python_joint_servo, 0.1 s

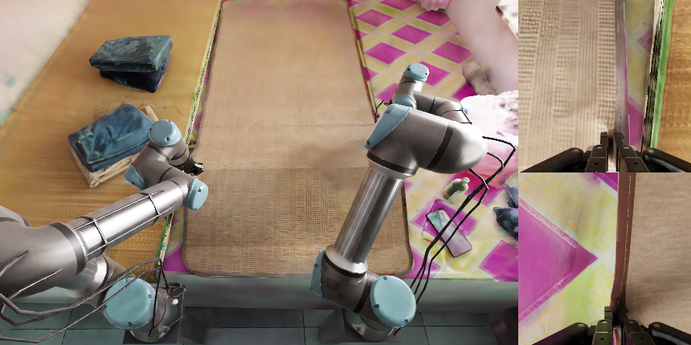R joints 63 -50 80 -119 -90 -25, 695 -531 57, 0 1 -100, 2 100 1, 9. L joints 60 -94 131 -136 -85 -29, 442 251 131, 18 0 -98, 2 100 0, 9. Camera -141 -6 1053, 54 1 -84, -1 -100 -1
right.servo_j([1.103, -0.880, 1.392, -2.080, -1.570, -0.442])
right.gripper.move(0.009)
left.servo_j([1.040, -1.649, 2.287, -2.365, -1.485, -0.501])
left.gripper.move(0.009)

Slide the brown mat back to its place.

right.servo_j([1.110, -0.852, 1.356, -2.075, -1.571, -0.435])
right.gripper.move(0.000)
left.servo_j([1.048, -1.609, 2.288, -2.406, -1.486, -0.493])
left.gripper.move(0.000)
